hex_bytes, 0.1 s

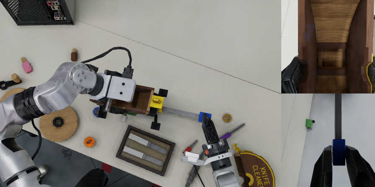R 166 793 186, -27 -4 96, -17 -98 -8, 14. L -34 753 230, 60 80 -3, -23 14 -96, 62. Camera 942, 0 95 30, 100 0 0

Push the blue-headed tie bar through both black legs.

81A7FF810800800800FFF8008008008007FE80BBB5
